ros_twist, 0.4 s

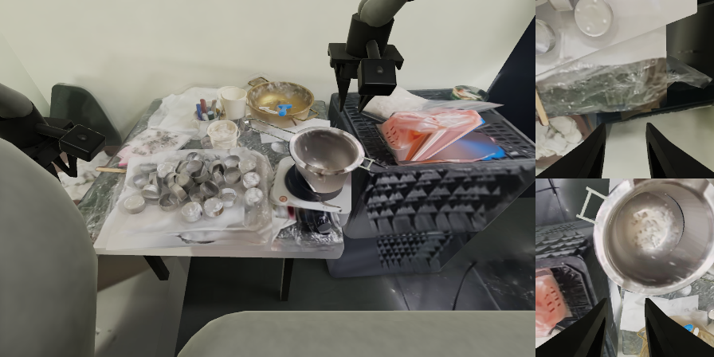R 479 -86 209, 0 0 -100, 8 100 0, 30. L 381 411 123, 0 0 -100, -99 16 0, 32. Base. Camera 64 61 450, 70 0 -72, 0 -100 0

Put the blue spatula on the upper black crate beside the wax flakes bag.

right_twist: {linear: {x: 0.000, y: 0.000, z: 0.000}, angular: {x: 0.00, y: 0.00, z: 0.00}}
right_gripper: {position: 0.030}
left_twist: {linear: {x: 0.000, y: 0.000, z: 0.000}, angular: {x: 0.00, y: 0.00, z: 0.00}}
left_gripper: {position: 0.032}
cmd_vel: {linear: {x: 0.047, y: 0.007}, angular: {z: 0.000}}
